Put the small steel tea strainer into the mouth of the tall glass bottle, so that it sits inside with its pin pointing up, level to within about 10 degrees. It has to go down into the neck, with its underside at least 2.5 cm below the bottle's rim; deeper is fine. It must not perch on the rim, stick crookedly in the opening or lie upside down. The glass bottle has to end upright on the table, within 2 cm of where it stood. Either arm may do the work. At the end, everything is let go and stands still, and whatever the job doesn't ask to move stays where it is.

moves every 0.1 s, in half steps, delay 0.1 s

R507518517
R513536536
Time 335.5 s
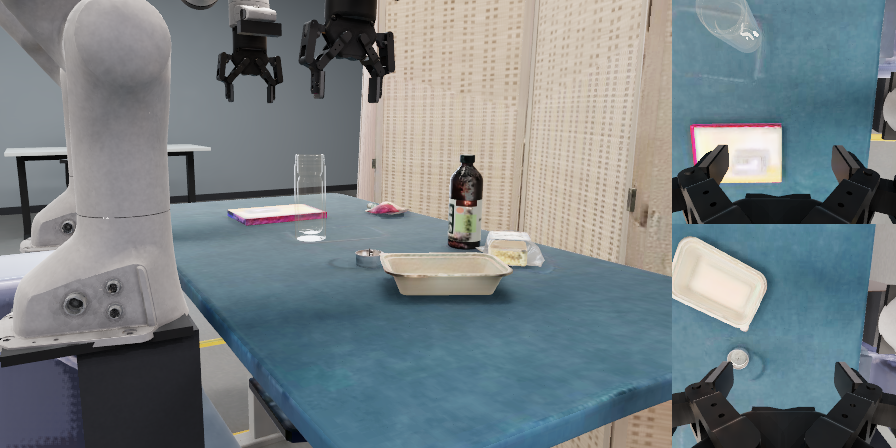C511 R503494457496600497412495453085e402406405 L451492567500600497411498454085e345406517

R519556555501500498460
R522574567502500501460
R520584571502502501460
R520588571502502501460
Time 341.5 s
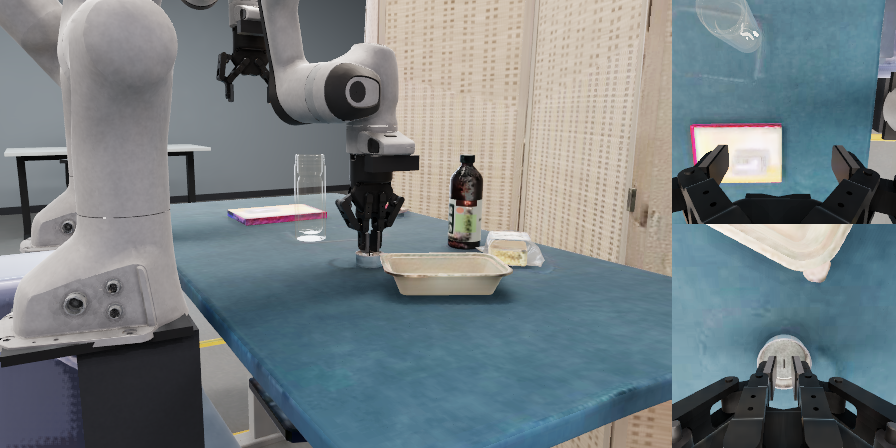C511 R514556489500600500412500453006e459406440 L451492567500600497411498454085e345406517

R500500500500500500494
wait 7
R500482500
R500464500
R496428503
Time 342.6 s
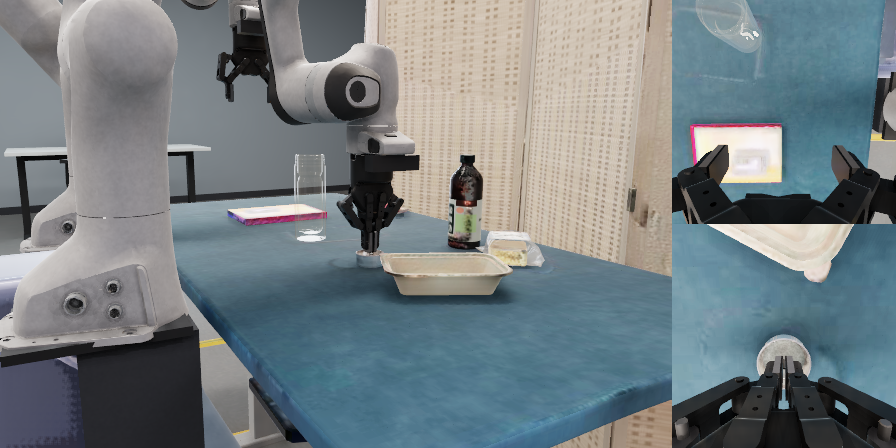C511 R514556489500600500412500453003e458405439 L451492567500600497411498454085e345406517

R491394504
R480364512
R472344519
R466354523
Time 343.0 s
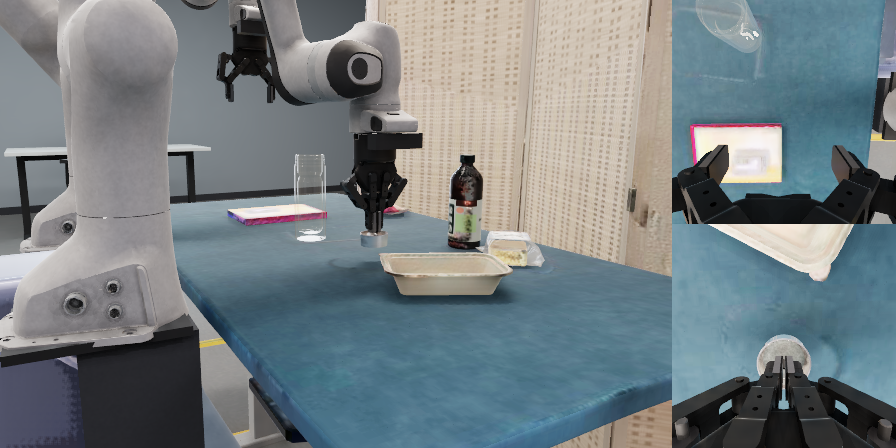C511 R516542491501600500411501454003e450402435 L451492567500600497411498454085e345406517

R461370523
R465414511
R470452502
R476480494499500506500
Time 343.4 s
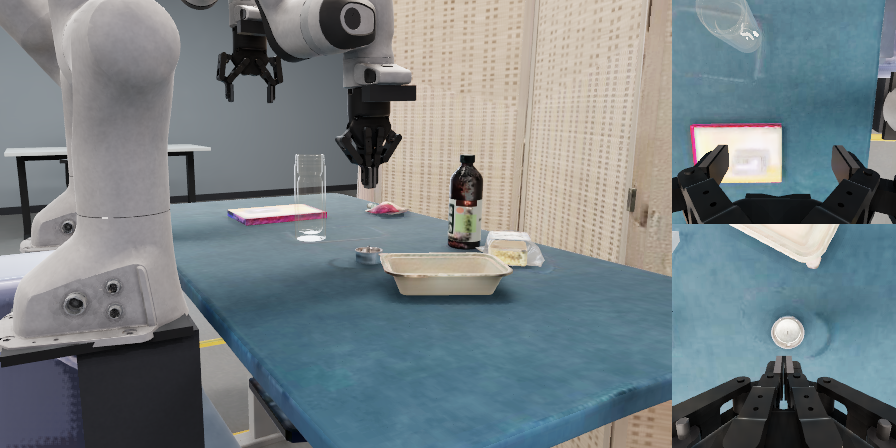C511 R513526495503600501412503453001e440399429 L451492567500600497411498454085e345406517

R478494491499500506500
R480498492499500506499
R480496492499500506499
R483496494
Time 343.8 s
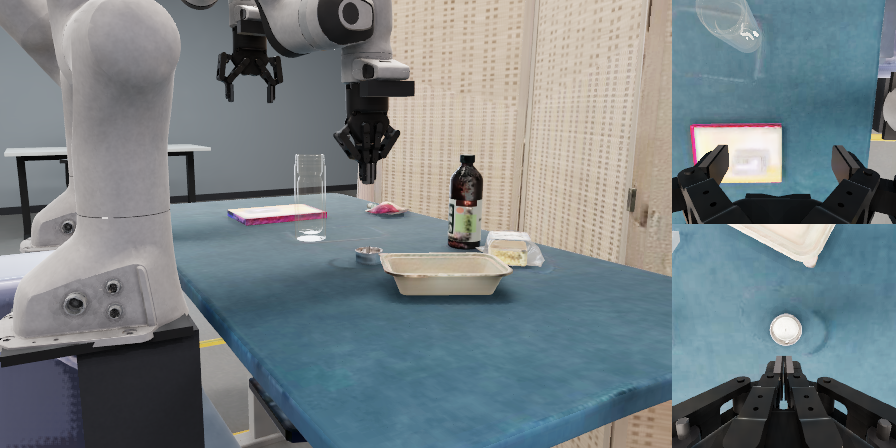C511 R512526495501600500411501454001e438399428 L451492567500600497411498454085e345406517

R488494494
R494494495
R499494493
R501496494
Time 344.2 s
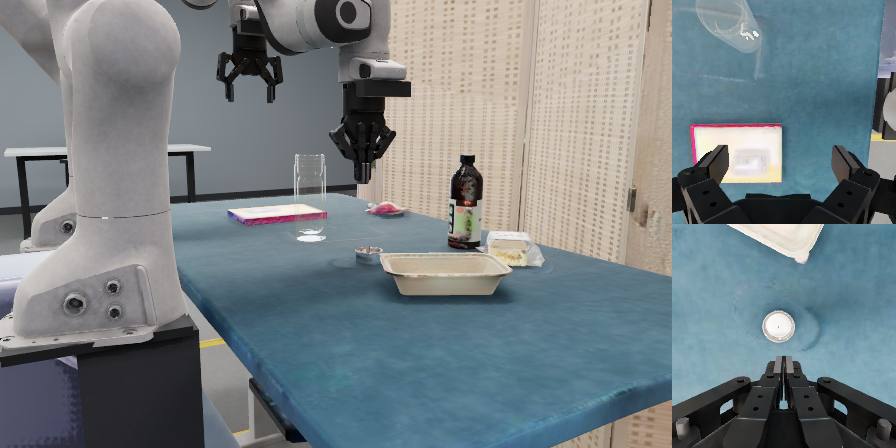C511 R510526495500600500411500454001e437399428 L451492567500600497411498454085e345406517

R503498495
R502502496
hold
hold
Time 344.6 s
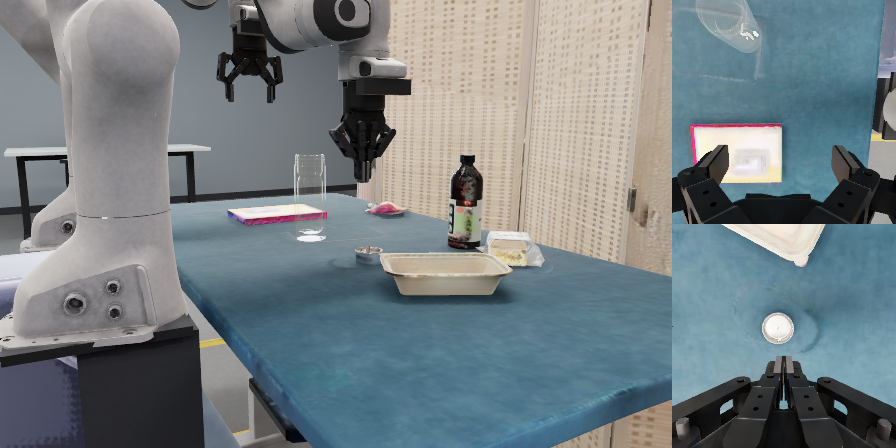C511 R511526494500600500412500453001e437399428 L451492567500600497411498454085e345406517

hold
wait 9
R506518501500500500516
R511536501500500500516
R516560499500500500514
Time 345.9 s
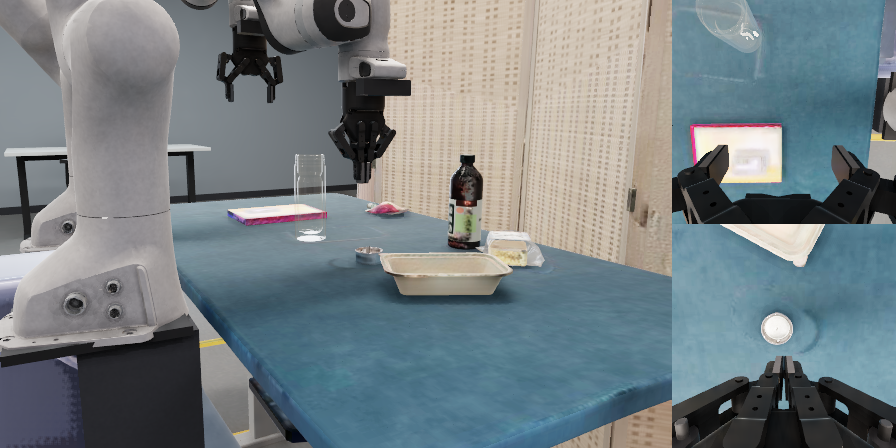C511 R510527494500600500412500453011e438399429 L451492567500600497411498454085e345406517

R519576498500500500506
R519576498
R517570497
R516558499
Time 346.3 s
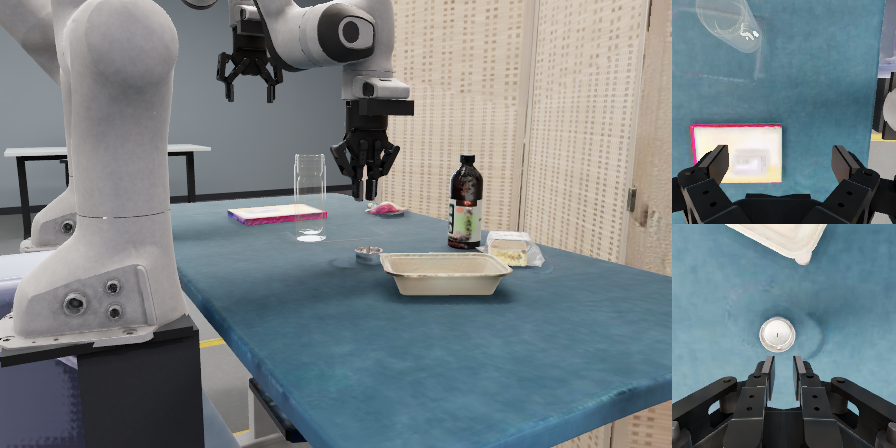C511 R512536494498600500411499454017e444400432 L451492567500600497411498454085e345406517

R515546501
R515538501
R513528500
R513526500
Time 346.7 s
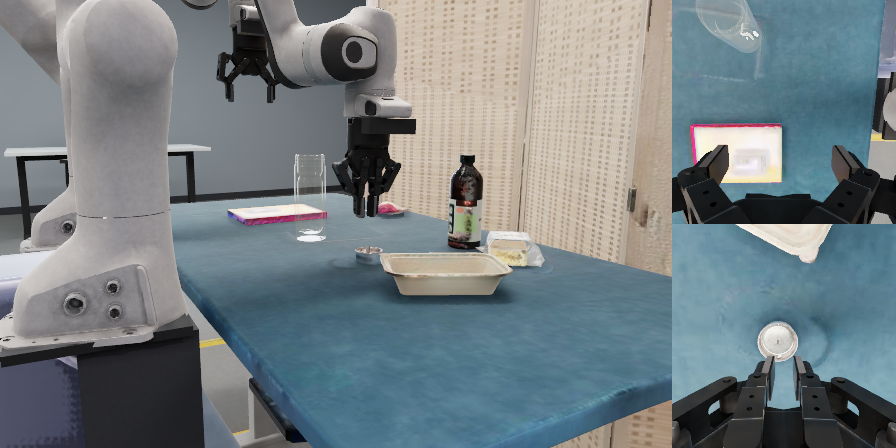C511 R512542493498600500411498454017e449401435 L451492567500600497411498454085e345406517

R513524500
R513524500
R512526499
R512522499
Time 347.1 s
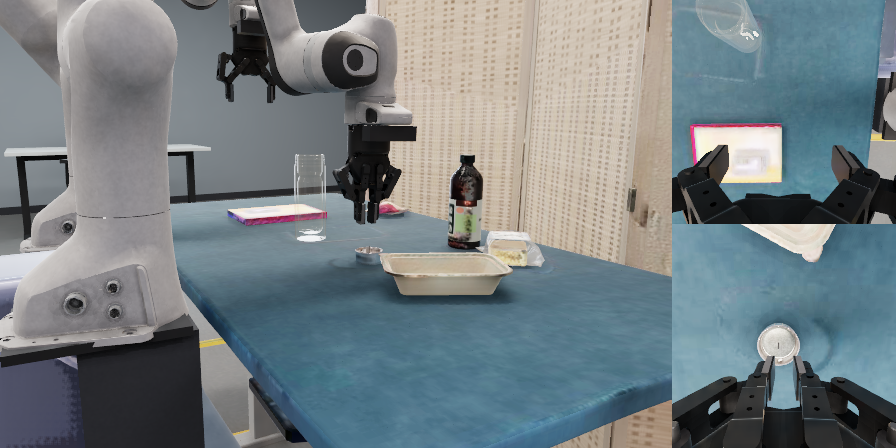C511 R512545493498600500412498453017e451402436 L451492567500600497411498454085e345406517

R512516499
R512510499
R512506499
R513506500
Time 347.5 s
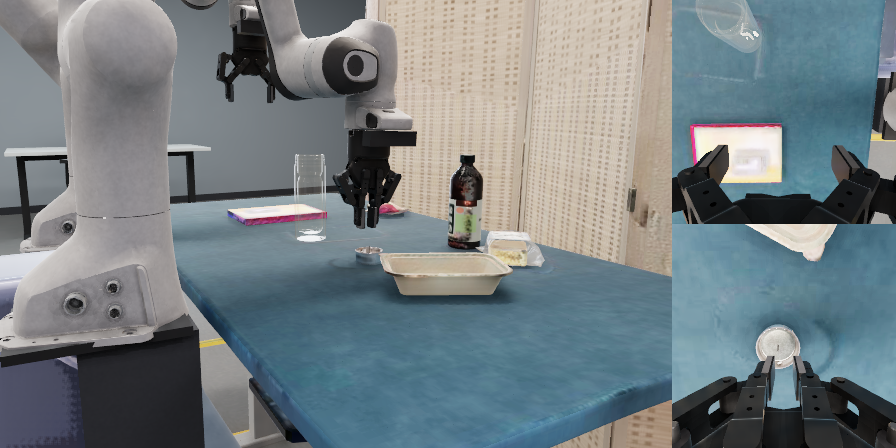C511 R513546493498600500412498452017e453403437 L451492567500600497411498454085e345406517

R509506500
R505504503
R500502504
R500500504
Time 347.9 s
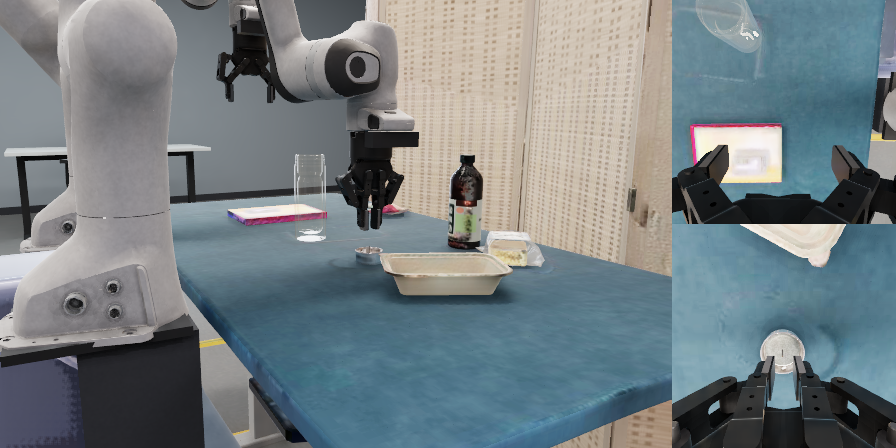C511 R514547493499600500412500453017e453403437 L451492567500600497411498454085e345406517

R500498504
R500498504
R498500504
hold
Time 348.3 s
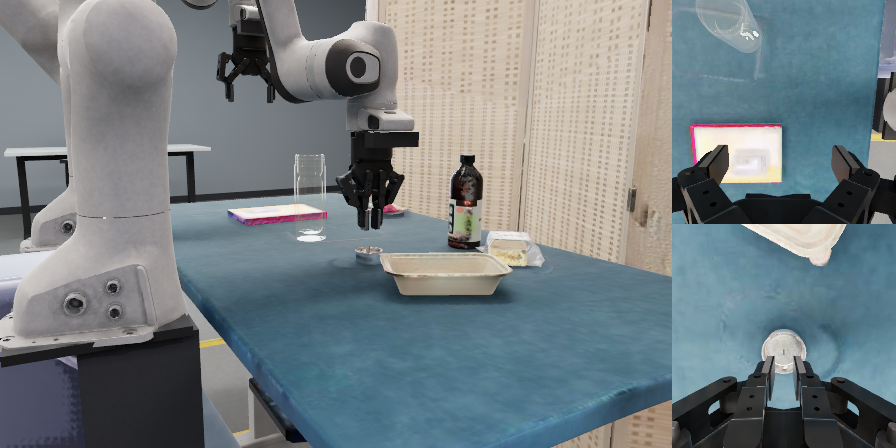C511 R514547493500600500412500453017e453403437 L451492567500600497411498454085e345406517

hold
hold
hold
hold
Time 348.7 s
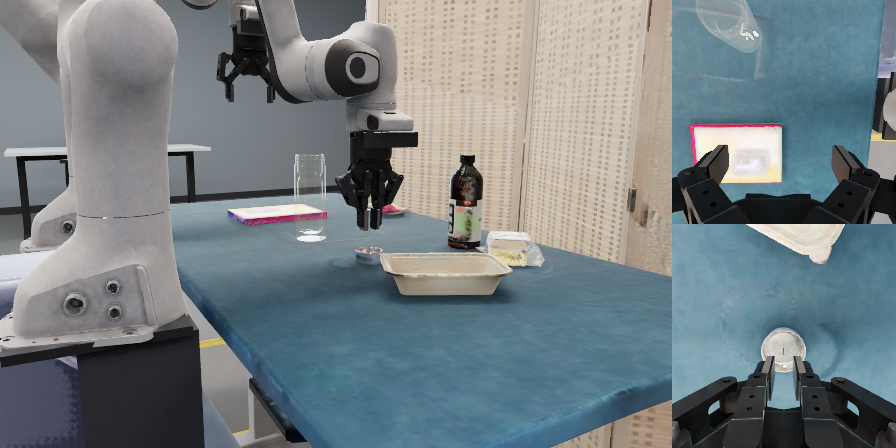C511 R514547493500600500412500453017e454403438 L451492567500600497411498454085e345406517

R500512500
R501526503
R501526503
R501530503
R501530503
R503526504
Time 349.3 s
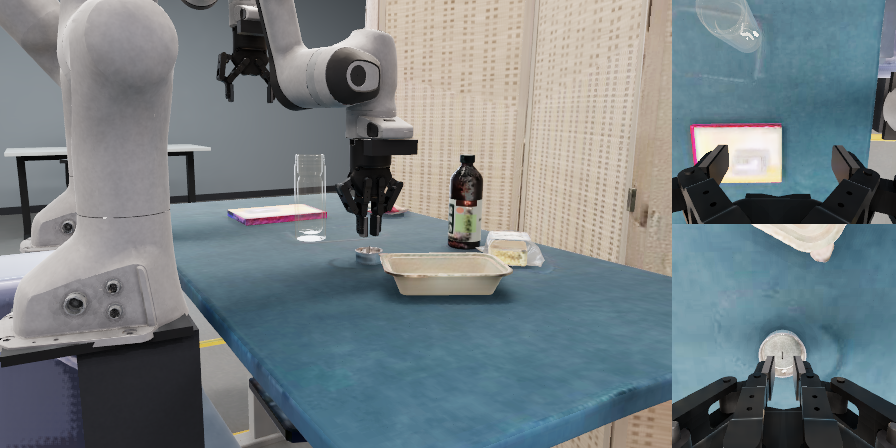C511 R514551493499600500412499453017e456404439 L451492567500600497411498454085e345406517

R503524504
R503520504
R504520502
R502520501
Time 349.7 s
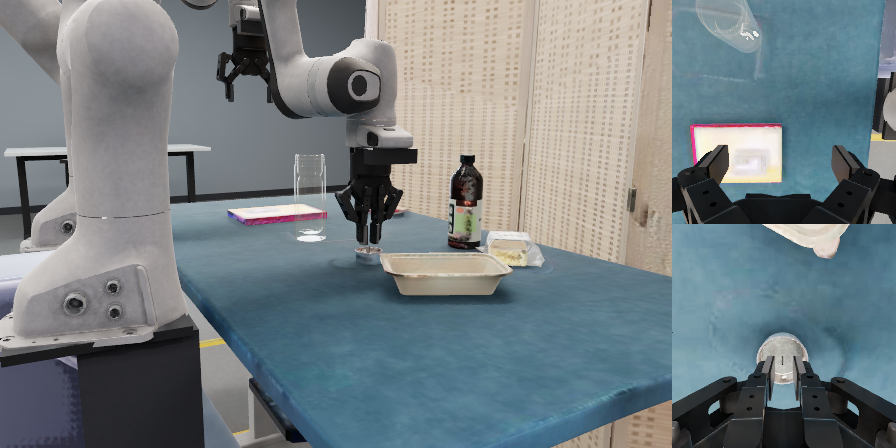C511 R514554493499600500412499453017e459406441 L451492567500600497411498454085e345406517

R502518501
R501512503
R503506504
R503502504
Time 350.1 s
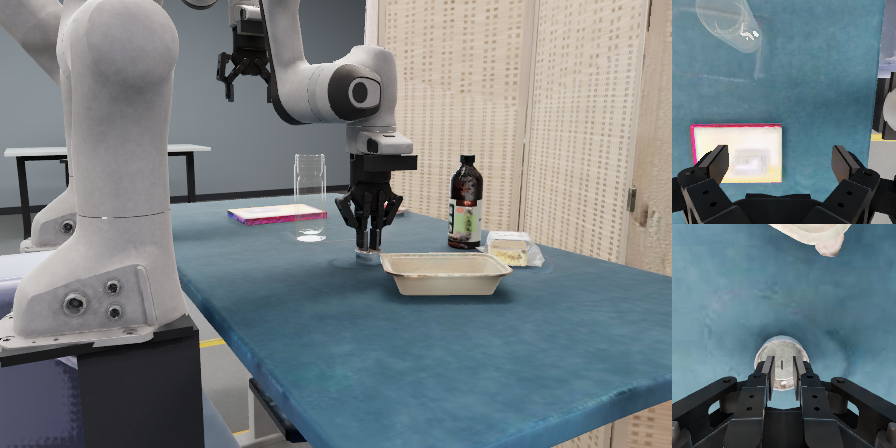C511 R514556493499600500412499453017e461407442 L451492567500600497411498454085e345406517

hold
hold
hold
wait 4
R500500500500500500483
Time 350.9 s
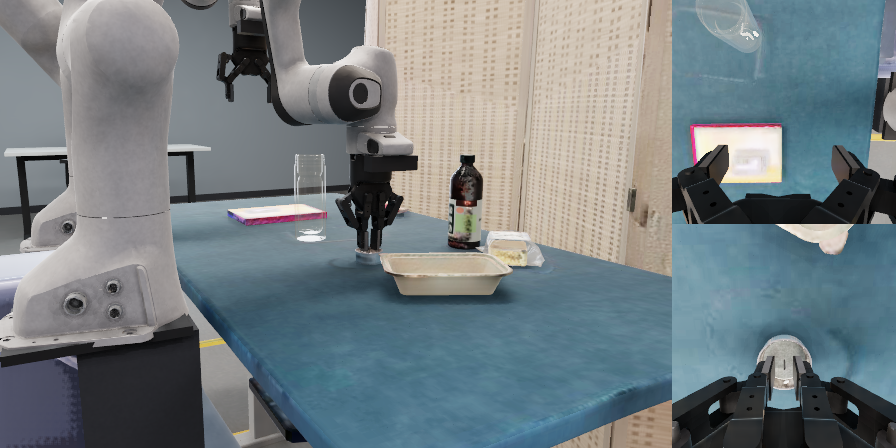C511 R514556494500600500412500453017e461407442 L451492567500600497411498454085e345406517

R500500500500500500483
R500500500500500500486
R500500500500500500494
hold
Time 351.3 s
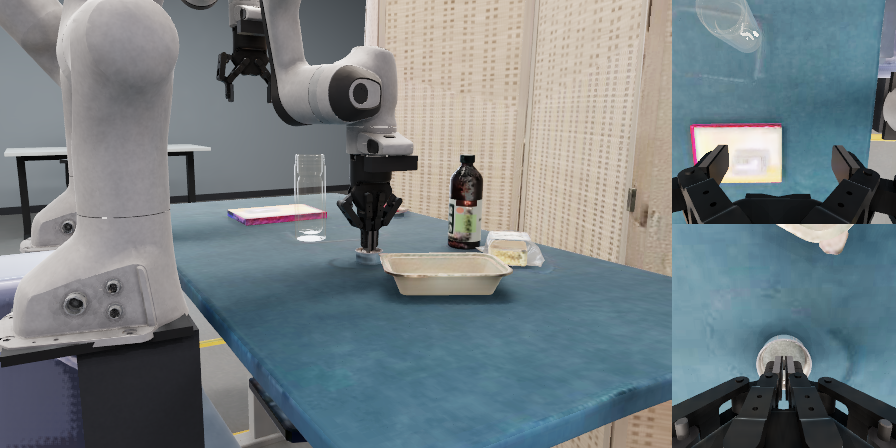C511 R514556494500600500412500453003e461407442 L451492567500600497411498454085e345406517

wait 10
R498484499
R498466499
R496430503
R494396504
R485364508
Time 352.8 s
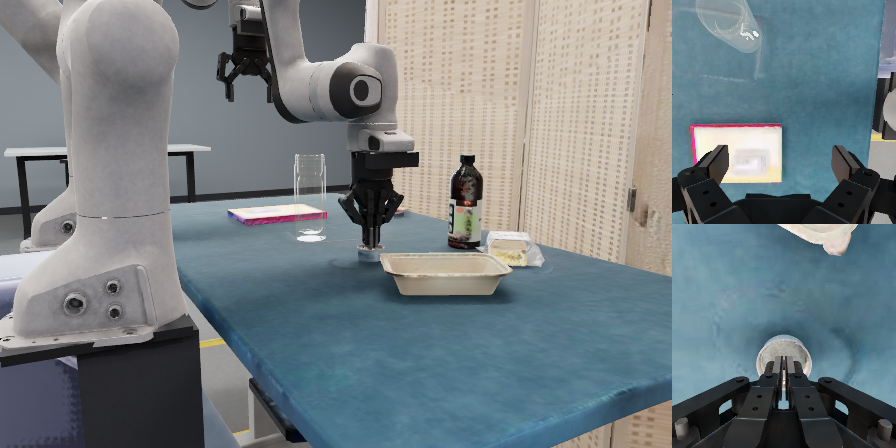C511 R515552495501600500411501454003e457405440 L451492567500600497411498454085e345406517

R476344512
R469352516
R463368515
R468412506500494504497
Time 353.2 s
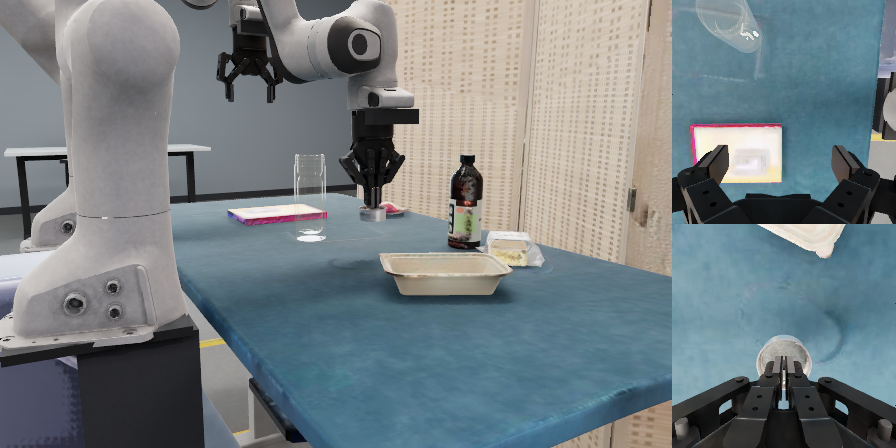C511 R515533498502600500411502455003e447401434 L451492567500600497411498454085e345406517

R471450499500496504497
R477478493499496506497
R478492491498496508497
R479494489498496508497
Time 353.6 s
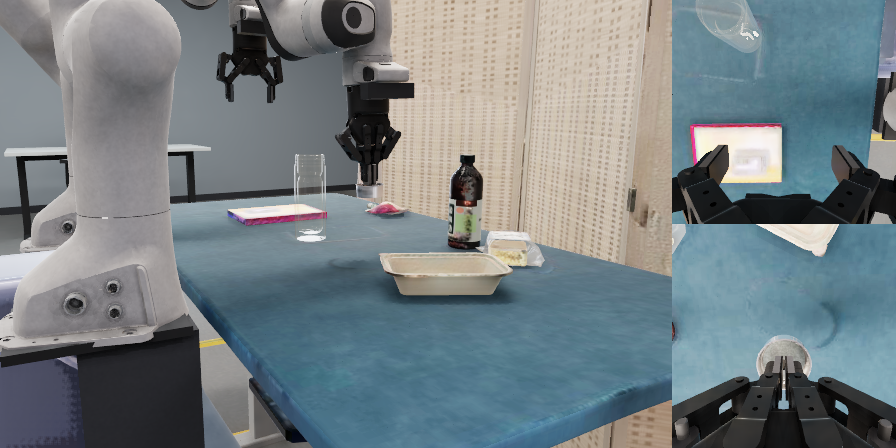C511 R514527499503600501411503454003e441399431 L451492567500600497411498454085e345406517

R480494492499496506497
R483492494500496504497
R489492495
R495492493
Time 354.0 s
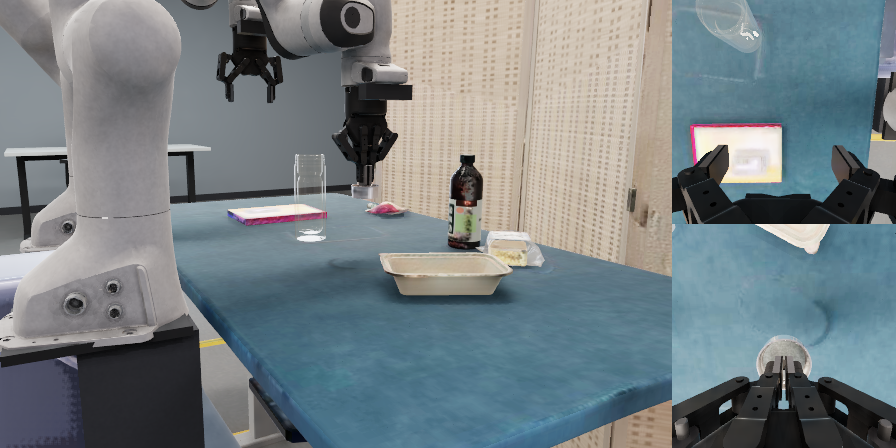C511 R511527499500600500412500453003e440399430 L451492567500600497411498454085e345406517

R499494493
R502498492
R501500494
R502502496
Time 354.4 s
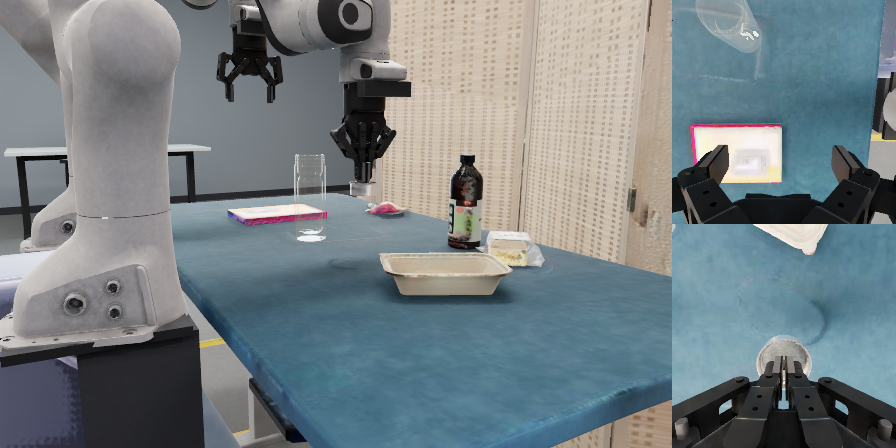C511 R511526498500600500412500453003e439399430 L451492567500600497411498454085e345406517

hold
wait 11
R494478515
R486456527
R471422553
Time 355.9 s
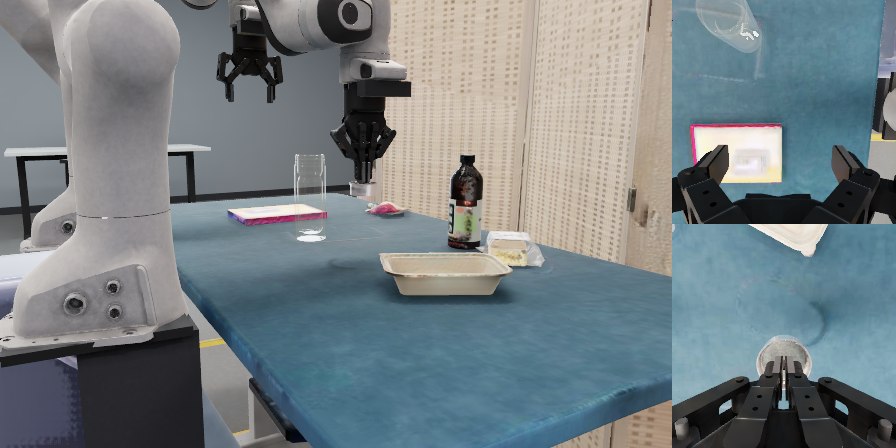C511 R511525499500600501412501452003e438399429 L451492567500600497411498454085e345406517

R456394569
R440382591
R430382601
R432406598
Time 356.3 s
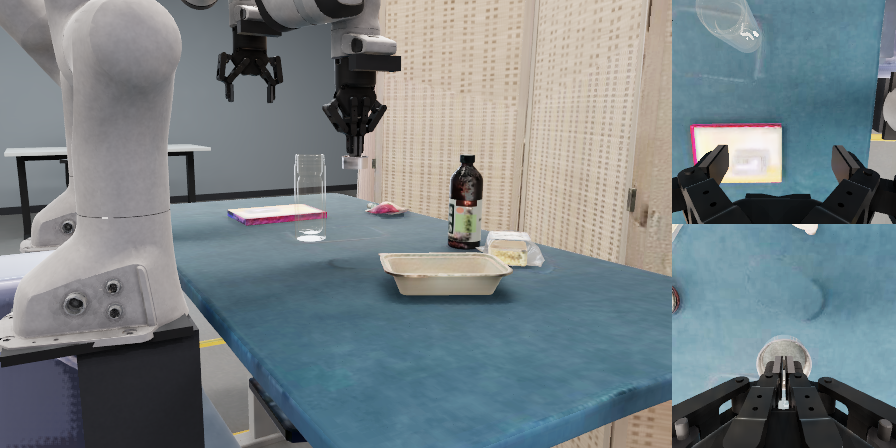C511 R505510511501600501413501451003e434399428 L451492567500600497411498454085e345406517

R438430587496506503497
R447448578496506503497
R463468555495506504497
R465478561495506504497
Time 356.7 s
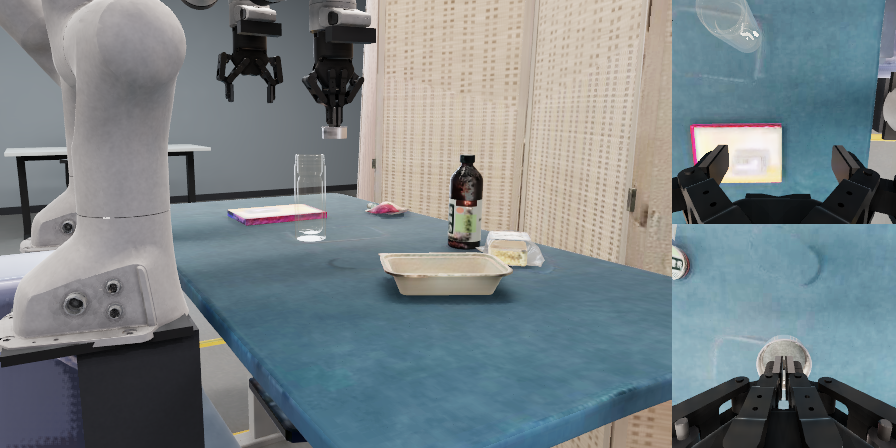C511 R496500523502600502413503450003e431399428 L451492567500600497411498454085e345406517

R460486569495506504497
R455488580495506504497
R463492569495506504497
R466506561495506502497
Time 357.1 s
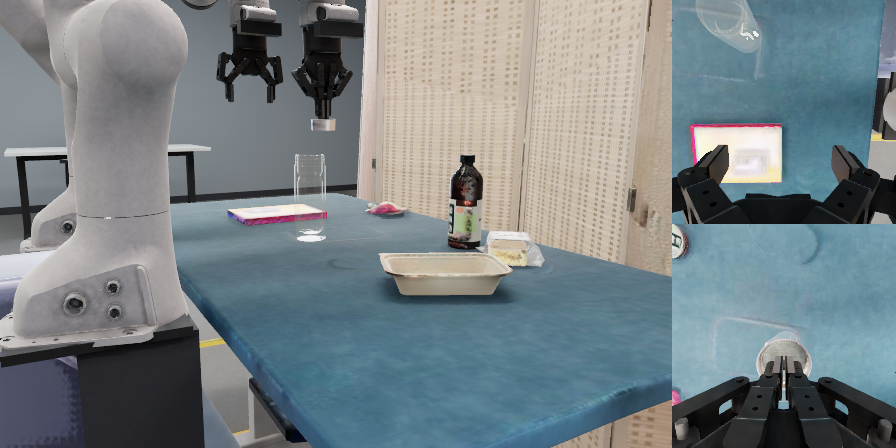C511 R490498533501600503413502451003e433399431 L451492567500600497411498454085e345406517

R475516553495506502497
R478522547493506501497
R483524543494504499497
R488520537494504499497
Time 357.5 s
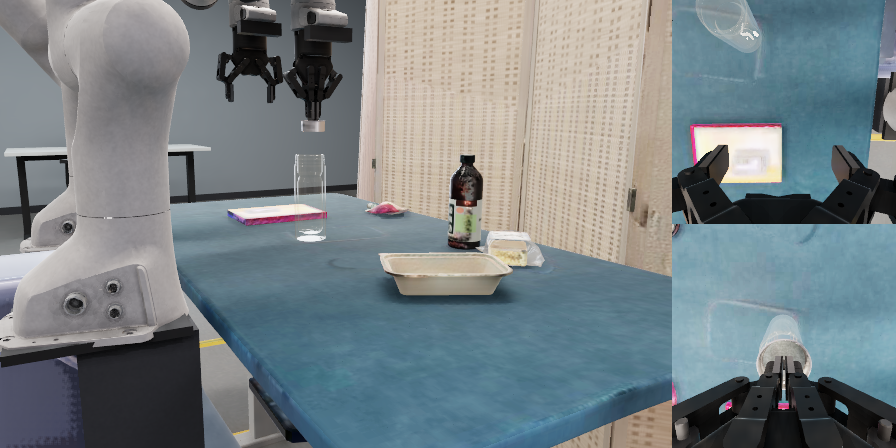C511 R486499539499600502413500451003e436400435 L451492567500600497411498454085e345406517

R494520529496504498497
R498520521496506498497
R503522517497506496497
R503522517497504496497
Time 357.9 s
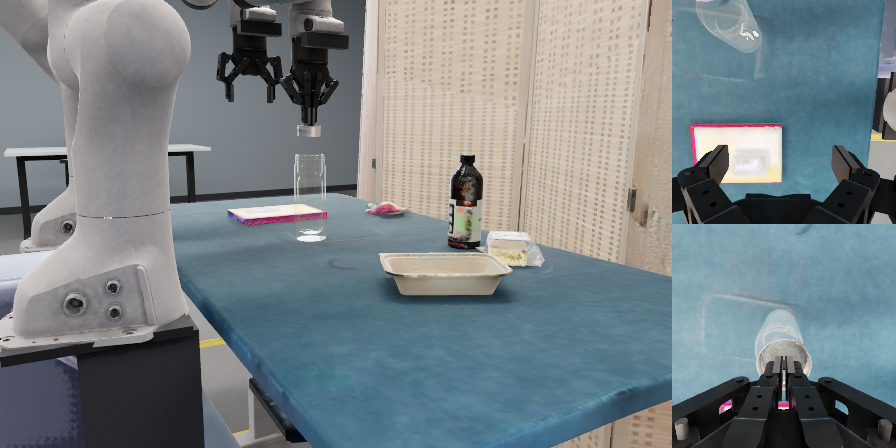C511 R485502541498600500413498452003e438400437 L451492567500600497411498454085e345406517

R502524519
R499524520
R502520519500504496497
R501514516500504496497
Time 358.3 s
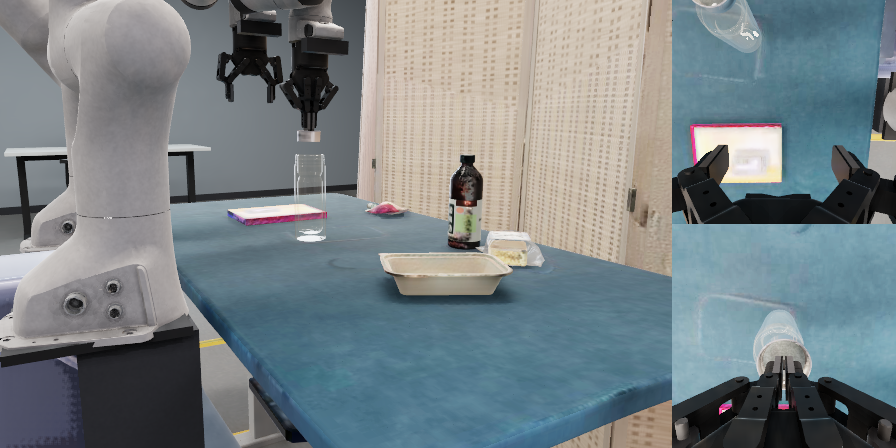C511 R484505541498600500413498451003e440401438 L451492567500600497411498454085e345406517

R502510514500504496497
R503506513500504496497
R503506513500504496497
R503506513500504496497
